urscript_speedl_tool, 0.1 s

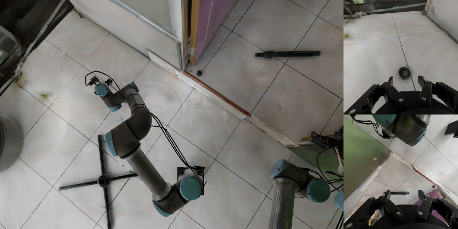R 574 890 59, 0 88 48, -100 -1 2, 87. L -577 1419 443, -32 88 34, 73 0 68, 78. Camera 1480, -6 99 16, 100 6 0

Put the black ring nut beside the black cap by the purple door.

speedl(in_tool([0.000, 0.000, 0.000, 0.00, 0.00, 0.00]), a=5) # right
rq_move(1) # right
speedl(in_tool([0.008, 0.008, 0.099, 0.00, 0.00, 0.00]), a=5) # left
rq_move(29) # left
